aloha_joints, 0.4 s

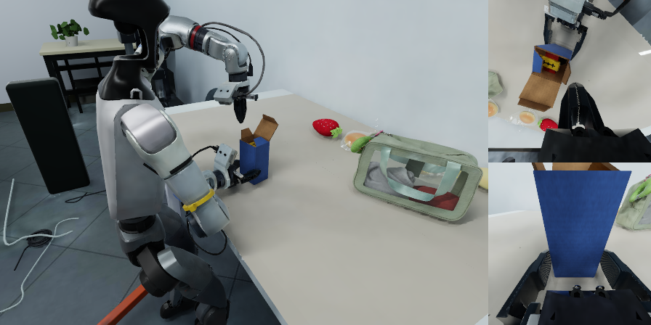R joints -32 -27 81 -6 29 -15 -66, 279 8 43, 97 25 -5, 25 -97 1, 67. L joints -134 54 -117 -3 -36 -7 -66, 278 62 174, 2 -6 -100, -58 81 -6, 0. Camera -60 -638 483, 38 77 -50, 90 -45 0
[-2.338, 0.942, -2.049, -0.049, -0.632, -0.129, -1.153, 0.00, -0.552, -0.466, 1.422, -0.105, 0.501, -0.255, -1.160, 0.81]

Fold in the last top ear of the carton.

[-2.316, 0.950, -2.077, -0.103, -0.584, -0.117, -1.089, 0.00, -0.552, -0.466, 1.422, -0.105, 0.501, -0.255, -1.160, 0.72]
